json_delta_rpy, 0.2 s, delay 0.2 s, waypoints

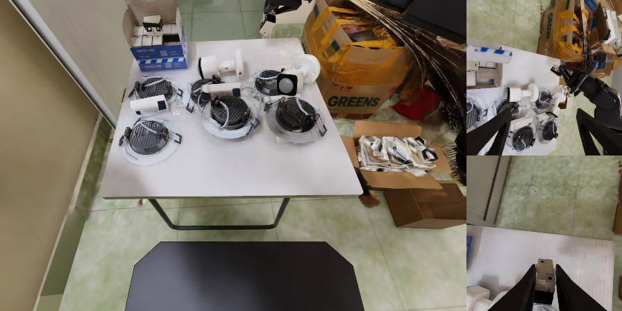R 767 -64 107, 51 28 -82, 20 -96 -20, 22. L 673 153 263, 44 -56 -71, 10 -75 65, 74. Base. Camera 217 25 360, 50 0 -87, 0 -100 0

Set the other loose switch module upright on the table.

{"right": {"position": {"x": 4.7, "y": -14.4, "z": 4.0}, "rotation": {"roll": 2.5, "pitch": -9.0, "yaw": 7.4}, "grip": 0.00}, "left": {"position": {"x": 0.1, "y": -0.4, "z": 0.3}, "rotation": {"roll": 0.2, "pitch": 0.0, "yaw": 0.4}}}
